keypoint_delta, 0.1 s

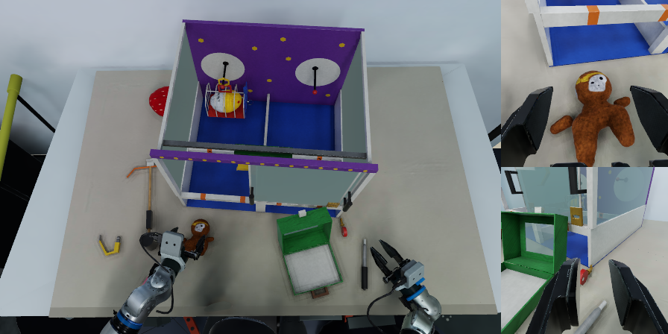R 315 941 170, -55 1 83, 83 0 55, 29. L -179 964 211, 27 50 82, 96 -8 -27, 74. Camera 1044, -1 92 39, 100 1 0

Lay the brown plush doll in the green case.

R500500500496500498504500503 L506497509502523484493529482
